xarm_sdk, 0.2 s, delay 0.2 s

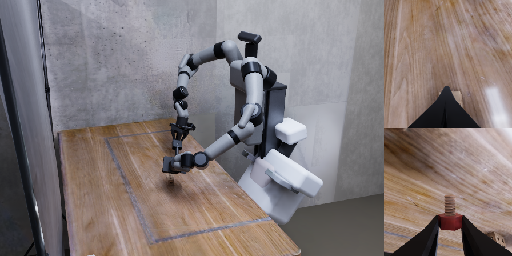R 358 -41 84, 29 17 -94, -57 82 -3, 24. L 460 189 63, -1 -83 -56, -97 15 -21, 0. Camera 892 1711 831, -31 -89 -34, -94 33 0
right.set_servo_cartesian([357.7, -41.2, 83.9, -178.2, 19.7, -144.5])
right.set_gripper_position(226)
left.set_servo_cartesian([459.7, 188.9, 63.4, -159.3, -53.1, -115.7])
left.set_gripper_position(0)

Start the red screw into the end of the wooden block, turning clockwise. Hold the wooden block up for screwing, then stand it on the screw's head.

right.set_gripper_position(0)
left.set_servo_cartesian([466.1, 208.8, 68.4, -168.2, -49.5, -108.5])
left.set_gripper_position(566)
